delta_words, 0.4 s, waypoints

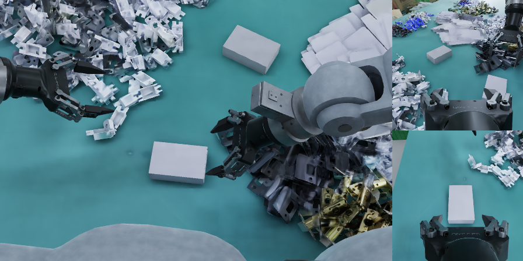R 12 783 322, -60 80 7, 12 0 99, 83. L -176 716 418, 78 58 21, 26 0 -97, 84. Camera 875, -2 91 42, 100 2 0

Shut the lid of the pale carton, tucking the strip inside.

done
